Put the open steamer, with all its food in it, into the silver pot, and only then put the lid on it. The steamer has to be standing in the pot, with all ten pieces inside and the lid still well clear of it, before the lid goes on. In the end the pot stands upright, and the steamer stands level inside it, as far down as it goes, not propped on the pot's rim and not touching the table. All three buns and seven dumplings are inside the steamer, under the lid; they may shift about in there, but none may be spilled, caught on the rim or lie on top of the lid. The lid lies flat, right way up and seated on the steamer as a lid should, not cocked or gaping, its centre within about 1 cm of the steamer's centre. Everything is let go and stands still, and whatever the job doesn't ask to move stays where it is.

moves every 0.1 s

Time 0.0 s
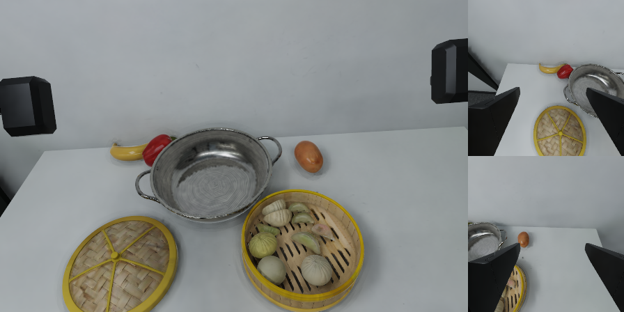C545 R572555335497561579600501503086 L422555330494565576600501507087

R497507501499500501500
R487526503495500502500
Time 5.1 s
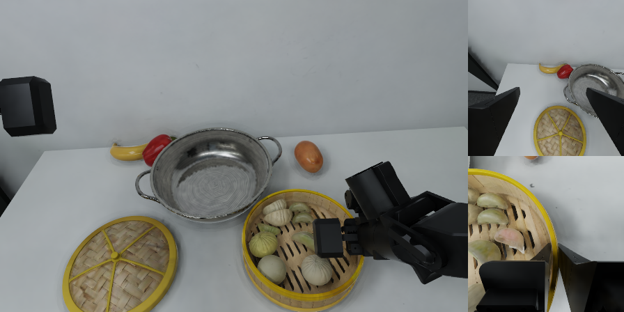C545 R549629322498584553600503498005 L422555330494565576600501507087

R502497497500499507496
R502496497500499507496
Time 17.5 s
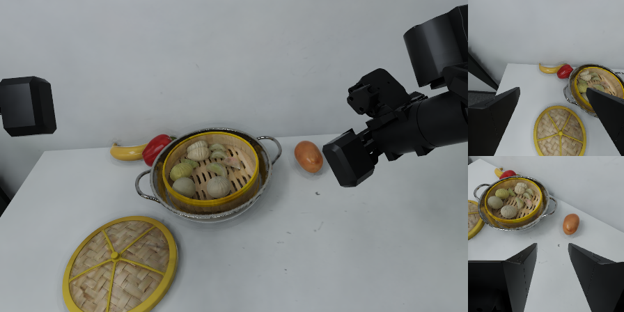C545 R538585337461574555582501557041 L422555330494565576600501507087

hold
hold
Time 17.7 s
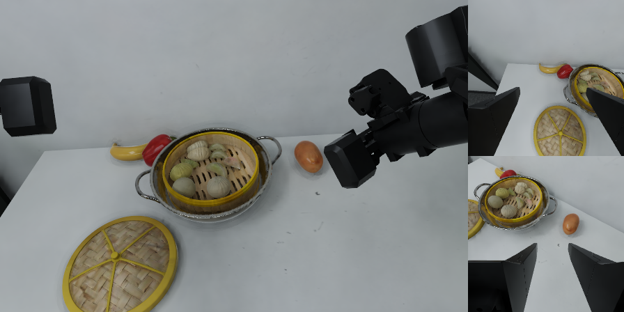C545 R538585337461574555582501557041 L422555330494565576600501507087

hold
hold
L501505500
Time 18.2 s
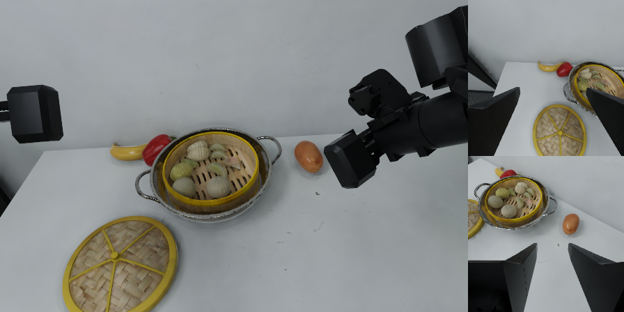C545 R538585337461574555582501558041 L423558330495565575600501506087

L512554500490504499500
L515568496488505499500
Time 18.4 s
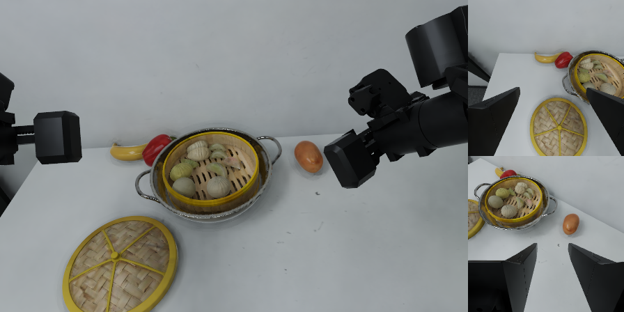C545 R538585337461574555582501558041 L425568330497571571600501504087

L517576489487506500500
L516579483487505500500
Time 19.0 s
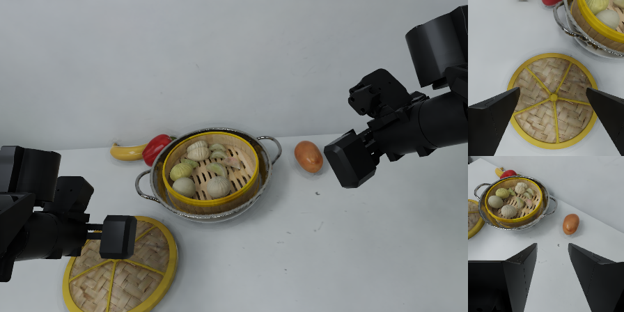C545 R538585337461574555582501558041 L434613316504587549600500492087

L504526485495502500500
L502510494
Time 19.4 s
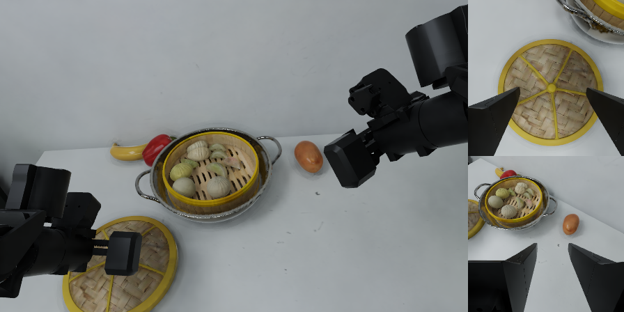C545 R538585337461574555582501558041 L435617313504588547600500491087

hold
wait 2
L500503501500500500460
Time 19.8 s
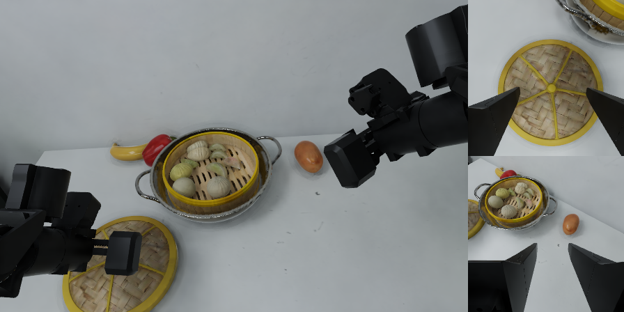C545 R538585337461574555582501558041 L435617313504588547600500491079

L500507501500500500460
L500507500500500500460
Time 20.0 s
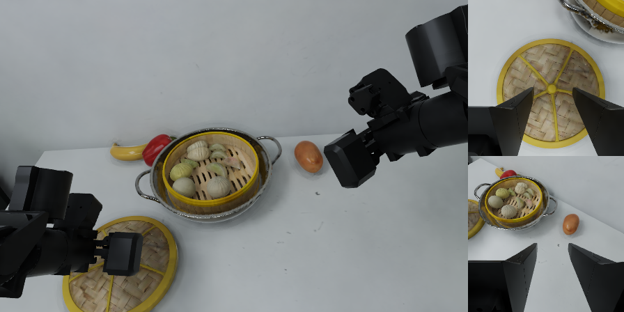C545 R538585337461574555582501558041 L435619313504588547600500491039

L500506500500500500478
L500506501
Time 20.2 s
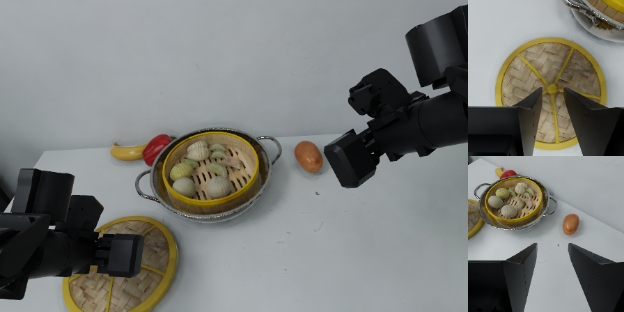C545 R538585337461574555582501558041 L435620313504588547600500491028

L501506501
L501505501
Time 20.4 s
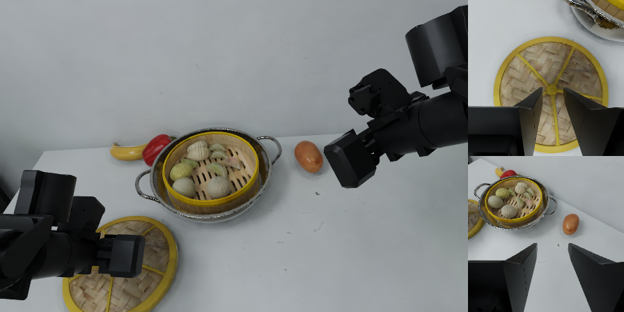C545 R538585337461574555582501558041 L435621314504588547600500491026

L500505500
L499504500
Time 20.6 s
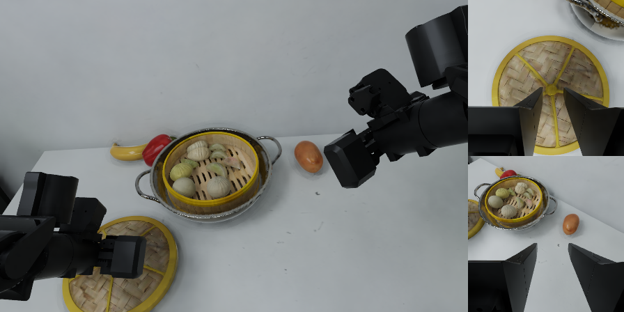C545 R538585337461574555582501558041 L435622314504588547600500491026

L500504500
L501504500
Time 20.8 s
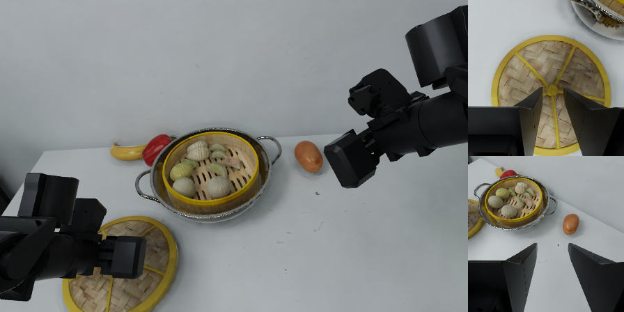C545 R538585337461574555582501558041 L435622314504588547600500491026

L500505501
L500505501
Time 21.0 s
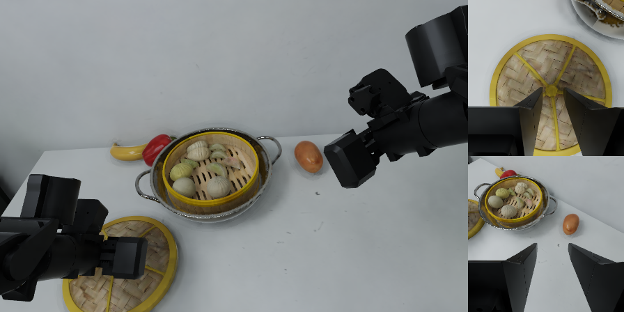C545 R538585337461574555582501558041 L435623314504588547600500491026

L500504500
L500504500
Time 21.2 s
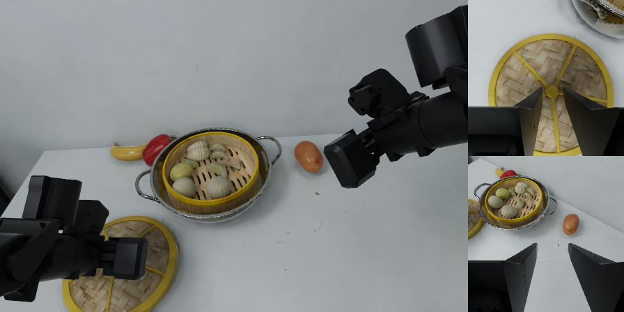C545 R538585337461574555582501558041 L435624314504588547600500491026

L500504501
L500504501
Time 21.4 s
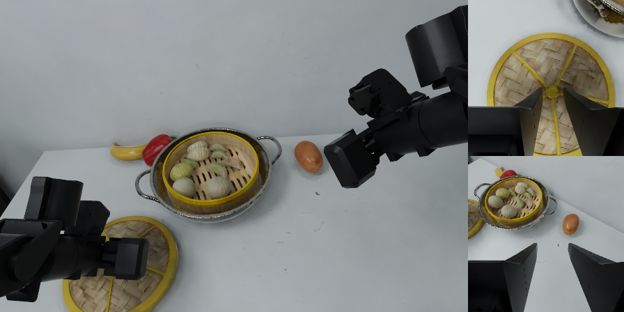C545 R538585337461574555582501558041 L435625315504588547600500491026

L500504500
L500505500
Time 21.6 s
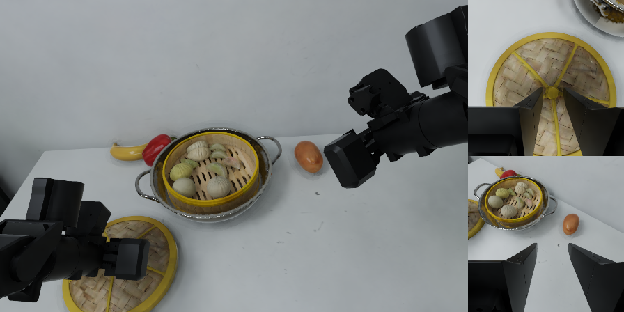C545 R538585337461574555582501558041 L435626315504588547600500491026

L500503500500500500473
L500501500500500500473
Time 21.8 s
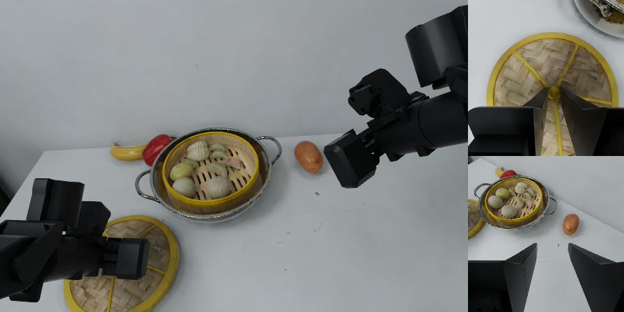C545 R538585337461574555582501558041 L435626315504588547600500491013

L500501499500500500486
L500501499500500500490
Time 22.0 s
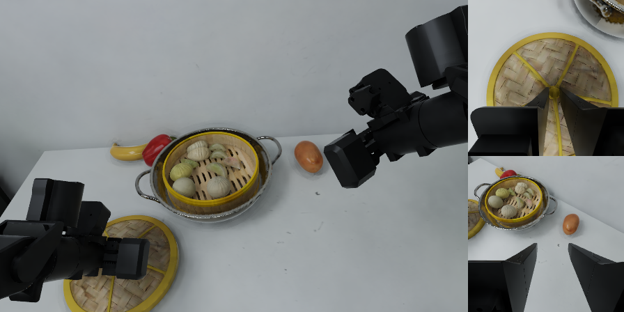C545 R538585337461574555582501558041 L435626315504588547600500491011

L500501499499500500490
L500502498499500500490
hold
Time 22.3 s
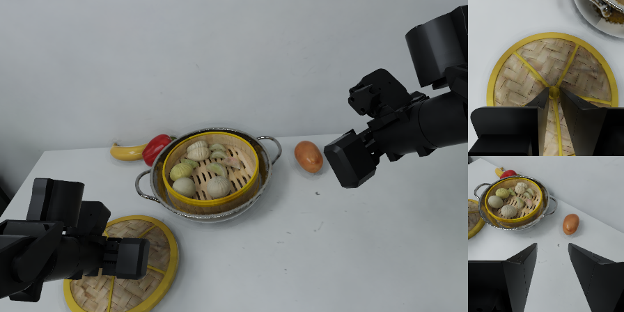C545 R538585337461574555582501558041 L435626315504588547600500491011

hold
hold
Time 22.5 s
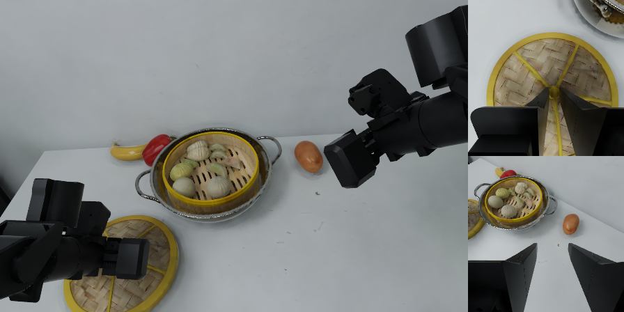C545 R538585337461574555582501558041 L435626315504588548600500491011

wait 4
L500500499
L499498499
L499497499
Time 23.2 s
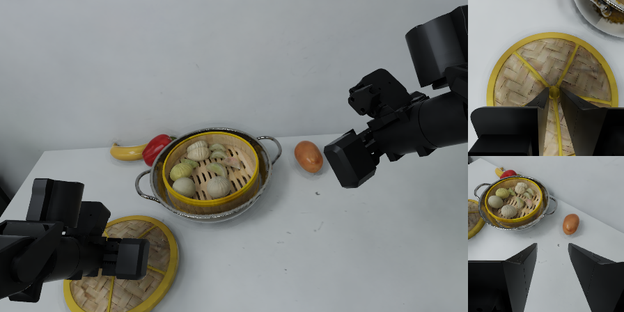C545 R538585337461574555582501558041 L435626315504588547600500491011

L499497498
L499493499
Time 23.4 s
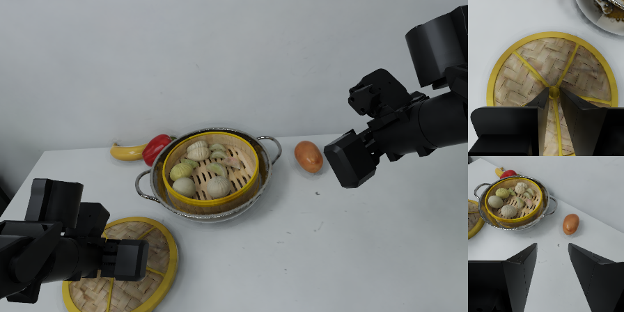C545 R538585337461574555582501558041 L435626314504589546600500491011

L500489500
L500486501
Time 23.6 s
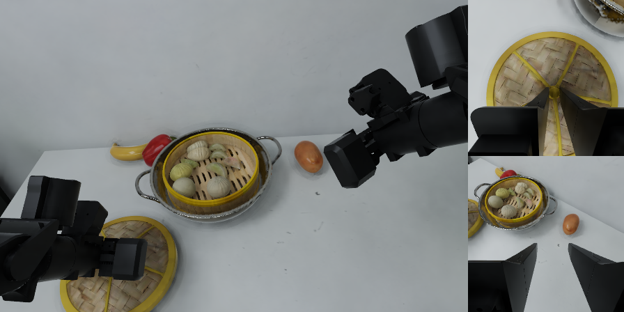C545 R538585337461574555582501558041 L435623314504589546600500491011

L500485502
L500484502
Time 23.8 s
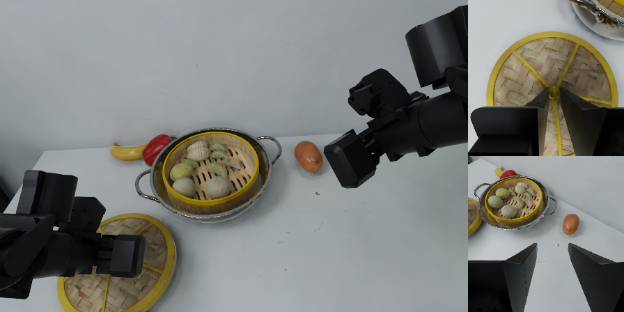C545 R538585337461574555582501558041 L435621314504589546600500491011

L500485501
L500485501
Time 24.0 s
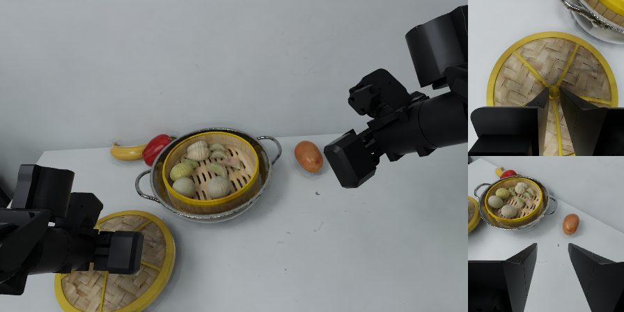C545 R538585337461574555582501558041 L435618314504589546600500491011

L500485501
L500484502502500500490
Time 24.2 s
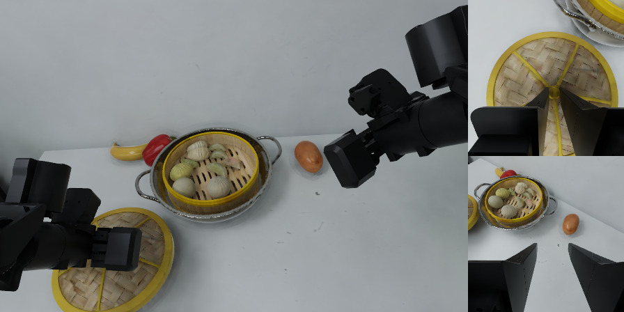C545 R538585337461574555582501558041 L435616314504589546600500491011

L500484501
L500484501
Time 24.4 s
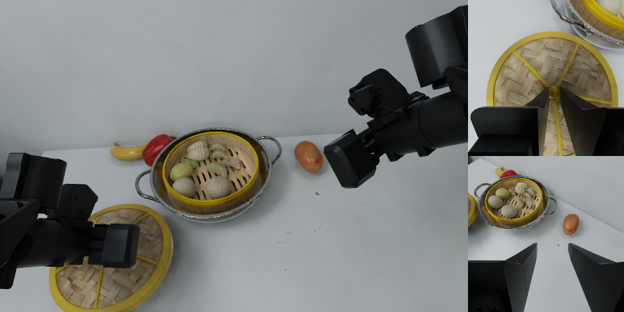C545 R538585337461574555582501558041 L435613314504588547600500491011

L500484501
L500484501
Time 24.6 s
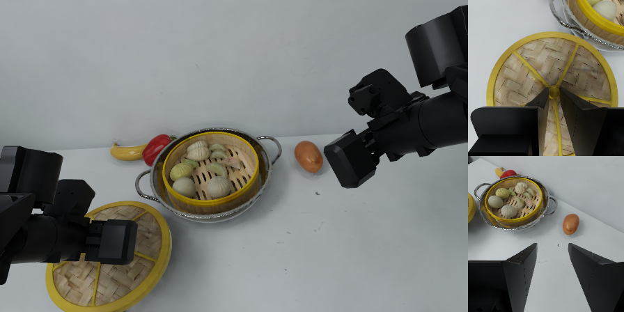C545 R538585337461574555582501558041 L435610314504588547600500491011

L500484501
L500485500
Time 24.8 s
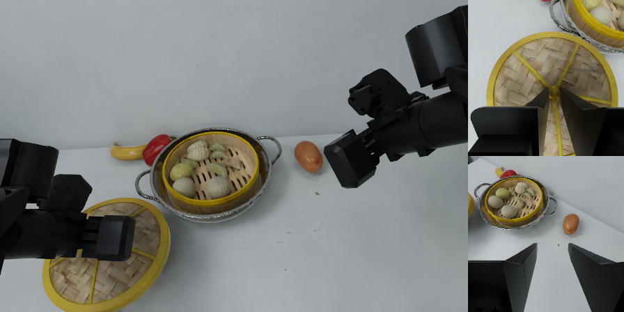C545 R538585337461574555582501558041 L435608314504588547600500491011

L500485500
L500485501
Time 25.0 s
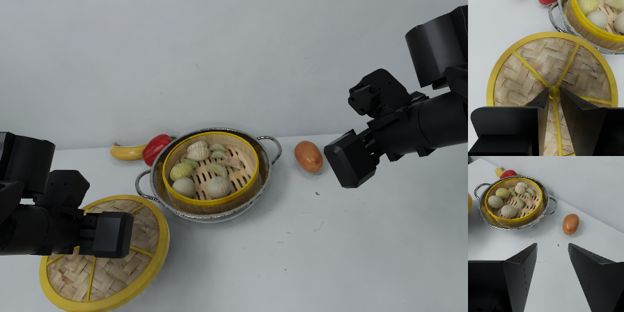C545 R538585337461574555582501558041 L435605314504588547600500491011

L500484501
L500486501
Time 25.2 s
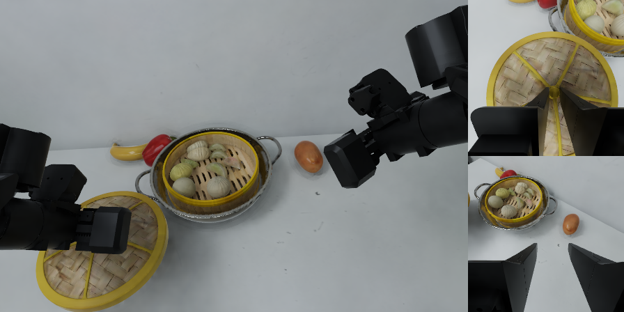C545 R538585337461574555582501558041 L435603314504588547600500491011

L500488501
L500493501
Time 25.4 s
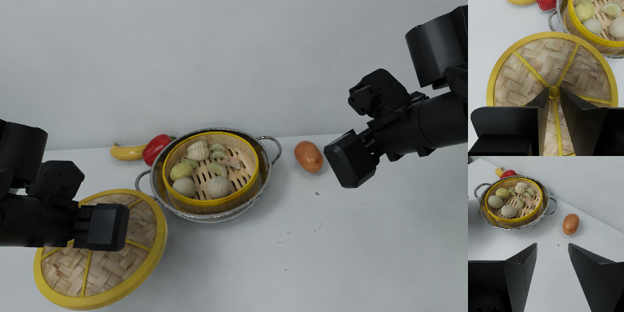C545 R538585337461574555582501558041 L435601314504588547600500491011

L500496501
L499497501
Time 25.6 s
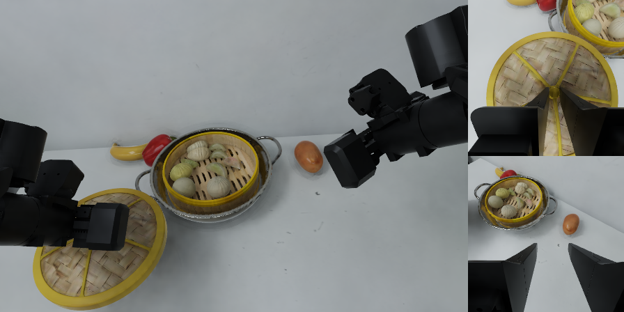C545 R538585337461574555582501558041 L435601314504588547600500491011

L500497501
L500498501
L500498501
L499498500
hold
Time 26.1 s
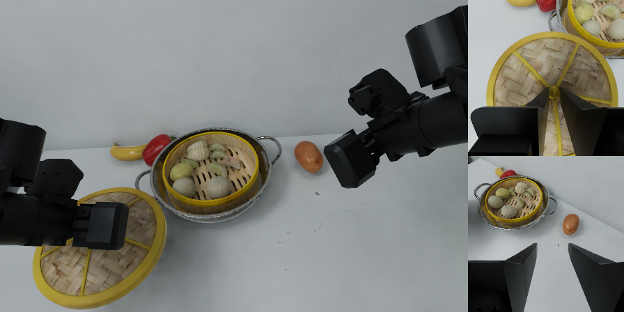C545 R538585337461574555582501558041 L435600314504588547600500491011

hold
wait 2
L501498503
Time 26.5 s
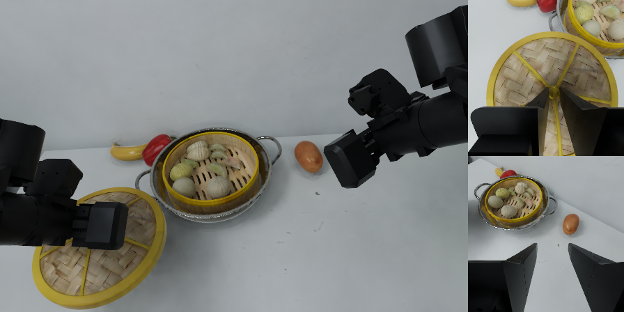C545 R538585337461574555582501558041 L435600315504588547600500491011

L505494510500501500490
L510490520500503500490
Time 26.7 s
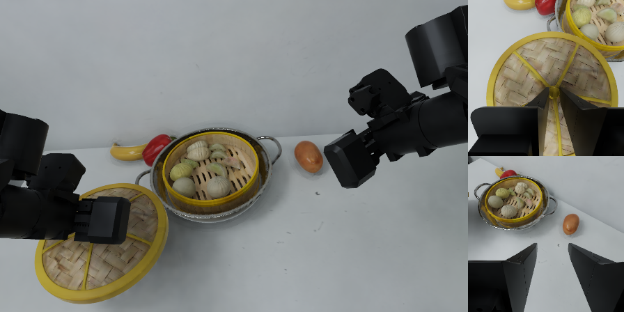C545 R538585337461574555582501558041 L436599317505588547599500490011

L515487529500505500490
L521486537500506500490
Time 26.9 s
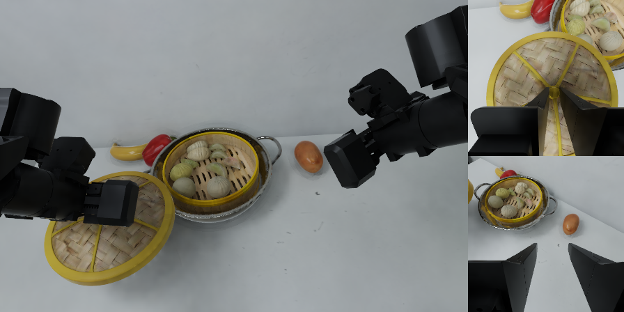C545 R538585337461574555582501558041 L439596324506588547599500487011

L527487543500507500490
L533489547501507500490
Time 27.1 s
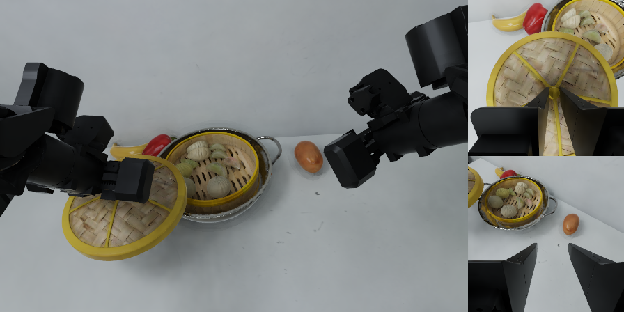C545 R538585337461574555582501558041 L445594333509588547598500482011

L537492549501507501490
L540497548500508501490
